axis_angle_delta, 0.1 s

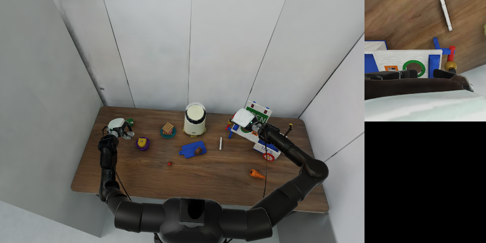R 540 -256 173, 22 -13 -97, 50 87 0, 26, tips -42 132 169, -41 182 164, -32 123 100, -54 126 97, -74 129 93. L 473 359 121, 8 -43 -90, 99 16 1, 35, tips 11 126 180, 13 182 175, 16 127 110, 35 129 106, 53 131 102. Camera -137 25 1165, 57 4 -82, 6 -100 0

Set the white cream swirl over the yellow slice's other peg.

right position: 0.0 0.0 0.0; gripper: 3.2; thumb: 0.0 0.0 0.0; index: 0.0 0.0 0.0; middle: 0.0 0.0 0.0
left position: 0.0 -0.6 0.9; rotation: -0.94 -0.30 0.19 10.2; gripper: 0.0; thumb: 0.0 0.0 0.0; index: 0.0 0.0 0.0
